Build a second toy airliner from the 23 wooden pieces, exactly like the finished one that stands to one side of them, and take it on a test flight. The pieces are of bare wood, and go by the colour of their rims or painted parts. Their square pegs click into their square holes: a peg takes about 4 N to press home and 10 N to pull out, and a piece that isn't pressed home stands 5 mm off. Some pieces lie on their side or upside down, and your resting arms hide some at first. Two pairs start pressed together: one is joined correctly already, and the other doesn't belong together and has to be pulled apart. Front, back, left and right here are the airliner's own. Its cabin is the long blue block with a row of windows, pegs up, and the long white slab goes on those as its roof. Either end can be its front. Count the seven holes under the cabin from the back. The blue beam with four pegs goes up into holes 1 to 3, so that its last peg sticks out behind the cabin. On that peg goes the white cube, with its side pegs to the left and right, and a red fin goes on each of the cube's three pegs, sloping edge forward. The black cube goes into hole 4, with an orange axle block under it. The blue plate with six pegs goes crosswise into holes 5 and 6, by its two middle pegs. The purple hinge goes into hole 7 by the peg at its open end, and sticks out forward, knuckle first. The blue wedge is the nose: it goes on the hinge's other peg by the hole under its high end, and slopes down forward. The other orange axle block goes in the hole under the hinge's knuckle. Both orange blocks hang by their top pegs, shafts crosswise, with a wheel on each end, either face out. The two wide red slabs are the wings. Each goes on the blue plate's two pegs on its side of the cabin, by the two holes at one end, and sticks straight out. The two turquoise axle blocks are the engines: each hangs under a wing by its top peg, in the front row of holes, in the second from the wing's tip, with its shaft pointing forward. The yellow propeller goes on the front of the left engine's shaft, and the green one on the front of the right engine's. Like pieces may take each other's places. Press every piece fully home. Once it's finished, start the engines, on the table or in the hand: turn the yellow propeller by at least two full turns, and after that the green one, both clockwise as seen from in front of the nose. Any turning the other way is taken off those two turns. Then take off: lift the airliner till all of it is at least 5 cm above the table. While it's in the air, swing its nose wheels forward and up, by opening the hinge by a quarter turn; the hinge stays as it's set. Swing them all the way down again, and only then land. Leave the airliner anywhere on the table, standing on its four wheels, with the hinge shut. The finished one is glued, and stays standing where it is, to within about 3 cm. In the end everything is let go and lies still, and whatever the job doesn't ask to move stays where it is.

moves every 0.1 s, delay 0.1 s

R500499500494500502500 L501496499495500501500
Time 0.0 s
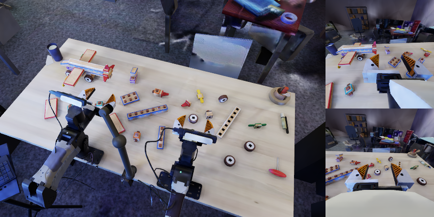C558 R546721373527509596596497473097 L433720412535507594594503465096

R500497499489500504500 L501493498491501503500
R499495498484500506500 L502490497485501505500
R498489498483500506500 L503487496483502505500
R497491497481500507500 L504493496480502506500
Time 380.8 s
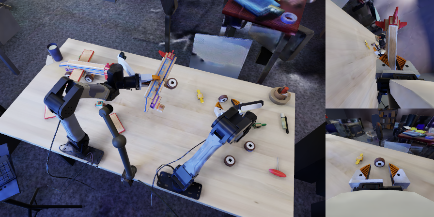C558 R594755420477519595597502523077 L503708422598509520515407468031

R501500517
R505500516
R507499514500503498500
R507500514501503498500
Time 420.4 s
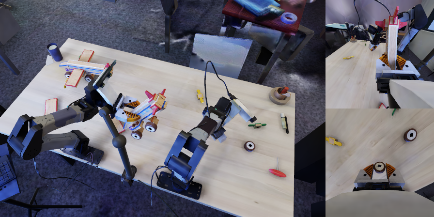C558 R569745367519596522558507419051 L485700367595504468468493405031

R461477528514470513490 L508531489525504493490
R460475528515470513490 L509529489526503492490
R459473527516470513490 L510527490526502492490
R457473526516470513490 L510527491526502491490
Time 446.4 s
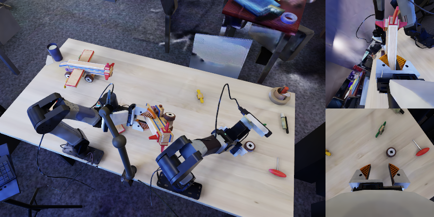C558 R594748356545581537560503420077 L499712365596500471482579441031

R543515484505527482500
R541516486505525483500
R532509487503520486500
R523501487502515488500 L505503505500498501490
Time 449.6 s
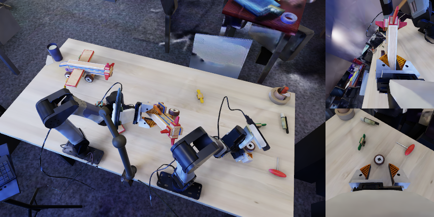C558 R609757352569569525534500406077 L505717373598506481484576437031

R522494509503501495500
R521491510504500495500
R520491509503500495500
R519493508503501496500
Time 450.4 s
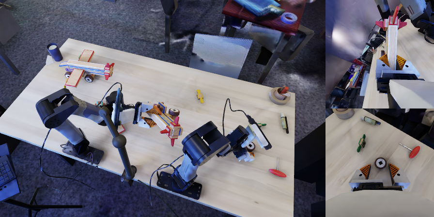C558 R614760355569567526535500406077 L505717372598505481484576438031

R510493501
R509493501
R509493501
R509493501
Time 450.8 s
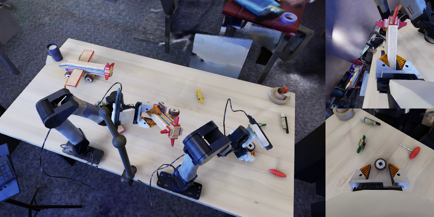C558 R614760356569567526535501406077 L505717372598505481484576438031

R508494501
R504497501
hold
hold
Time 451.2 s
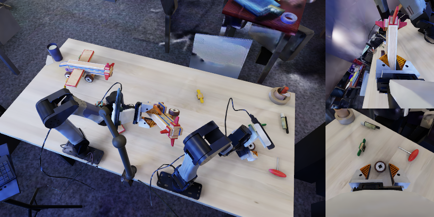C558 R617758356571566527534502406077 L505717372598505481484576438031

hold
hold
R500501500500500500460
R499501500500500500460
R500501500500500500460
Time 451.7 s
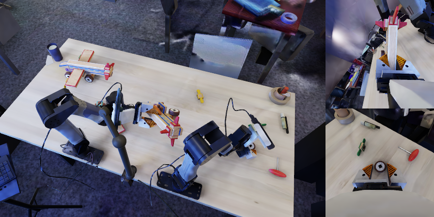C558 R617759356571566526534501406055 L505717372598505481484576438031

R500500500500500500460
R500500500500500500460
R500500500500500500460
hold
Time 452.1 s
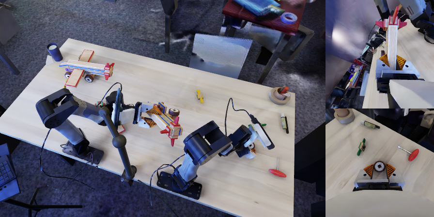C558 R617759356570566526534501406051 L505717372598505481484576438031

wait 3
R500488501 L504498500497497503490
R500477502 L507496499495493505490
R498464509499496502490 L510501499493490508490
R495454515499493503490 L512508501493487511490
R494460515499493504490 L510514505493487512490
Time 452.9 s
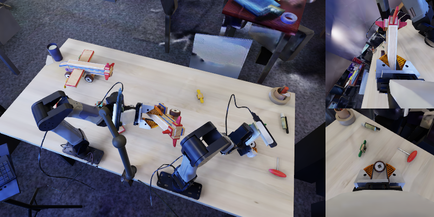C558 R618753357570567527534501406051 L506714370598507484484574435031

R481472518496489508490 L509522507493484515490
R468485521494484512490 L508525507493482516490
R459490524493481514490 L509523503495480516490
R458488525494480512490 L510521502497478516490
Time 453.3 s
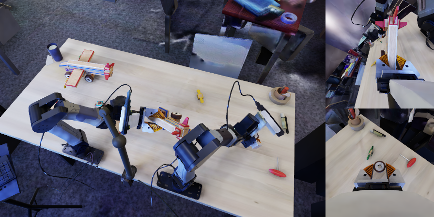C558 R616743363564570532543502410051 L509720368598520495483568429031

R458488524495480511490 L511514501500476514490
R458490523496480511490 L513507502502474512490
R457491522496481511490 L516492504502474506490
R457491522496481510490 L519481506502474502490
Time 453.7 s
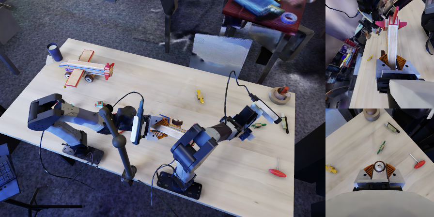C558 R606740371549578539559503419051 L513725362594533509484565426031

R456490522497480510490 L514483512501479500490
R456490520497480509490 L507493516501484501490
R455491519497481510490 L500503517501489502490
R454493518497481510490 L498509514501492504490
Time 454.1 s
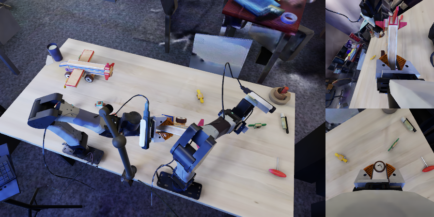C558 R595738378535583544572506431051 L518719361592532521495566425031

R453493517497481510490 L500507510501494503490
R454495516497481510490 L501504508501495502490
R453497514497481510490 L502502507501496501490
R453498514496481511490 L502498504
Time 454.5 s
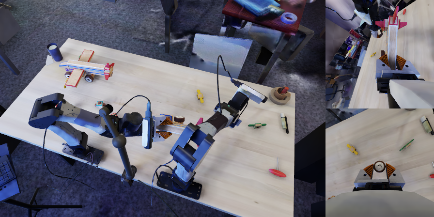C558 R584735384520586547582511444051 L517721363590535526496566425031

R452499512496481511490 L502495502
R451498512496481511490 L502495500
R450498510496481511490 L501497499
R450497509496481511490
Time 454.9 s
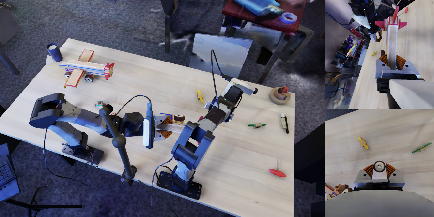C558 R572734390505588547590516459051 L518721364590535528498566425031

R451497508496481511490
R450497506496481511490
R450497505495481511490
R449497504495481511490
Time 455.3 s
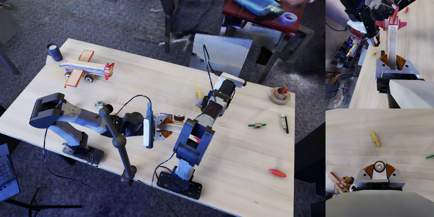C558 R560733394491589544594522475051 L518721364590534528498566425031

R449497503495481511490
R449497502495481511490
R449496500495481511490
R449496499495481511490
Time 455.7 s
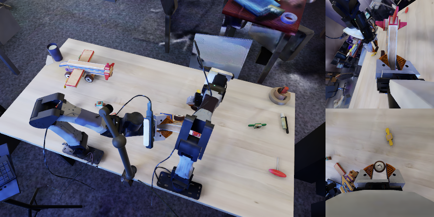C558 R548732398477590538596528491051 L518721364590534528498566425031

R448496498495481511490
R448497497494481511490
R448497496494481511490
R449497494493481511490
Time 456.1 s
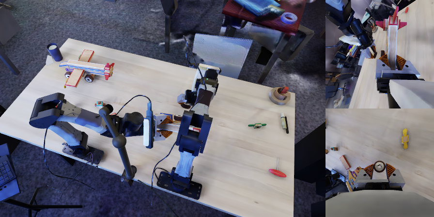C558 R535732400466589531594534508051 L518721364590534528498566425031

R449497493493482511490
R449498492493482510490
R449499490493482510490
R449500489492482510490
